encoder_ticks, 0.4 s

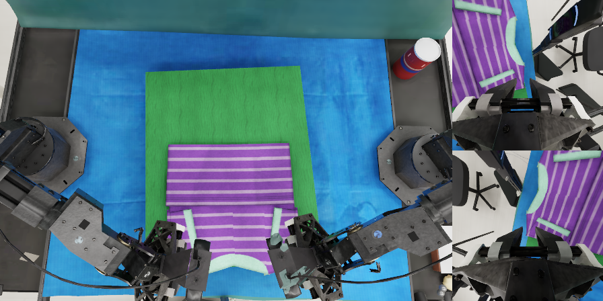R joints 32 1 22 4 41 15, -233 -113 149, -26 34 -90, 94 28 -17, 27. L joints -35 3 20 3 41 -30, -247 104 151, -22 -38 -90, -97 15 18, 27. Camera -157 33 816, 23 -2 -97, 2 -100 2
2411,2059,2302,2094,2519,2218,27,1651,2084,2275,2087,2510,1702,27

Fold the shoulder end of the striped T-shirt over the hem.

2393,2065,2308,2154,2500,2172,28,1666,2087,2289,2034,2474,1748,28
